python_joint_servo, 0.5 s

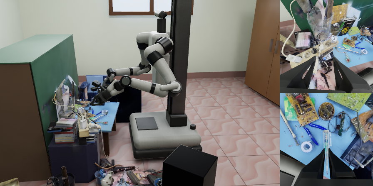R joints 9 27 -11 -114 0 69 -21, 467 -196 68, 34 16 -93, 41 -91 -1, 10. L joints 28 42 22 -143 28 52 -23, 480 247 241, 72 -33 -61, -42 -91 0, 50. Torso joints 249. Base. Camera 375 1709 830, -11 -93 -34, -99 12 0
right.servo_j([0.162, 0.477, -0.195, -1.989, -0.004, 1.199, -0.369])
right.gripper.move(0.010)
left.servo_j([0.484, 0.734, 0.386, -2.491, 0.483, 0.903, -0.401])
left.gripper.move(0.050)
torso.move(0.249)
base.move(0.000, 0.000, 0.000)

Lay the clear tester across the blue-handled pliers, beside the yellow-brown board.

right.servo_j([0.015, 0.637, -0.383, -1.901, -0.050, 1.005, -0.577])
right.gripper.move(0.000)
left.gripper.move(0.052)
